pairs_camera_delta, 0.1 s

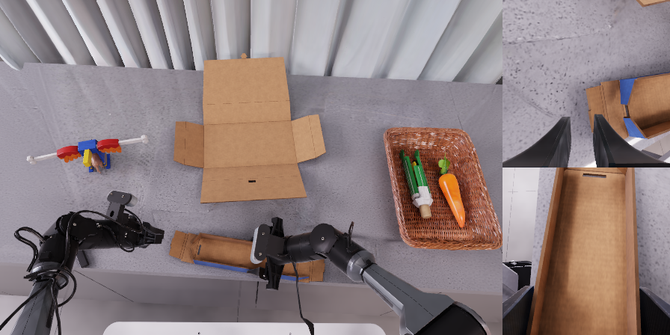R 5 210 831, -67 30 68, 11 -86 49, 70. L -220 154 813, 52 16 84, 85 4 -53, 15. Camera 854, 0 -49 -87

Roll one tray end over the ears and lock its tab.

R: position x=-1 y=+2 z=-2 rotation rx=-0.1 ry=-0.2 rz=+0.0 grip=-1 | L: position x=+2 y=+1 z=+4 rotation rx=-3.9 ry=-0.2 rz=-6.6 grip=-15
